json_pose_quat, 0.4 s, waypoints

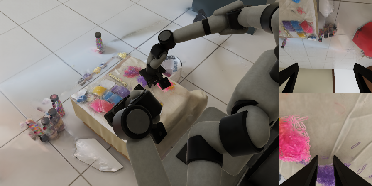R 441 -109 14, 0 0 -100, 29 96 0, 24. L 280 251 330, 56 -2 -83, 0 100 -2, 89. Camera -17 535 921, 40 -48 -78, -77 -64 0
{"right": {"position": [0.441, -0.109, 0.014], "rotation": [0.001, 0.147, 0.989, -0.002], "gripper": 0.024}, "left": {"position": [0.280, 0.251, 0.330], "rotation": [0.294, -0.001, 0.956, -0.009], "gripper": 0.089}}

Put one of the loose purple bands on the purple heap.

{"right": {"position": [0.440, -0.111, 0.010], "rotation": [-0.001, 0.151, 0.989, -0.001], "gripper": 0.021}}
